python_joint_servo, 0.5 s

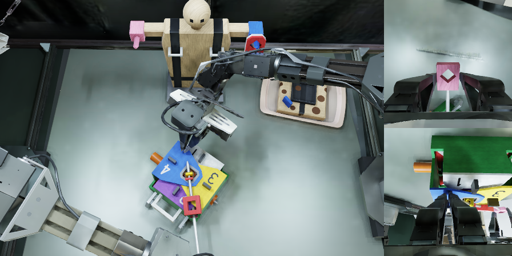R joints -25 29 -5 45 65 -99, 81 42 101, -53 38 -76, -57 -82 -1, 0. L joints -22 34 -19 -1 75 59, -186 4 76, 0 2 -100, -15 99 2, 36. Camera -176 27 808, 40 0 -92, 2 -100 0
right.servo_j([-0.442, 0.502, -0.092, 0.790, 1.129, -1.729])
right.gripper.move(0.000)
left.servo_j([-0.384, 0.600, -0.333, -0.011, 1.312, 1.023])
left.gripper.move(0.036)

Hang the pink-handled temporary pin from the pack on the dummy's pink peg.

right.servo_j([-0.443, 0.509, -0.095, 0.771, 1.129, -1.728])
left.servo_j([-0.428, 0.664, -0.430, -0.017, 1.353, 0.993])
left.gripper.move(0.000)
